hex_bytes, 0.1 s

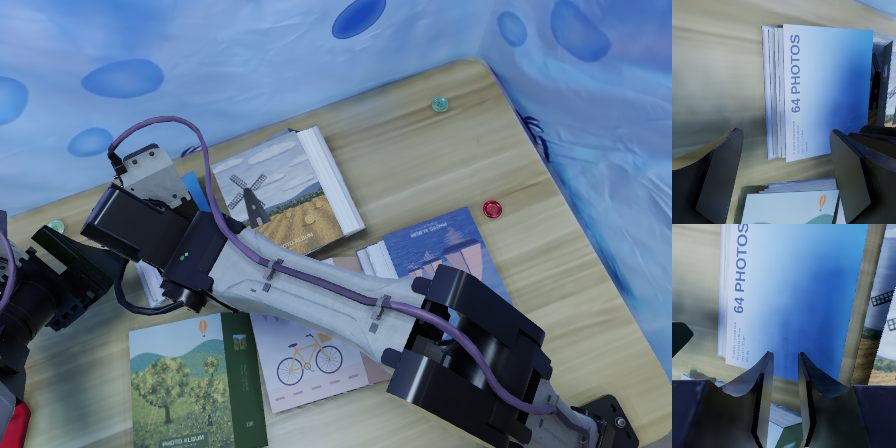R -208 688 197, -38 80 47, 84 9 53, 20. L -313 688 168, 15 64 75, 75 -57 34, 71. Camera 762, -1 95 32, 100 1 0

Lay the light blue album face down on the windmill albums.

7EF80A8008078017F1DC08038078088008008002AC
